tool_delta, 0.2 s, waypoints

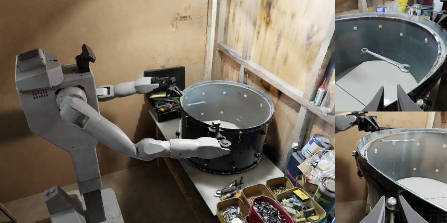R 261 1115 1440, -28 11 96, 96 0 28, 16. L 92 1087 1792, 81 18 -56, -57 1 -82, 17. Base. Camera 1500, 0 56 83, 100 0 0

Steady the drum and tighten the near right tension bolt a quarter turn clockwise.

R502500500500501500501 L495501501500497499499 B500500500
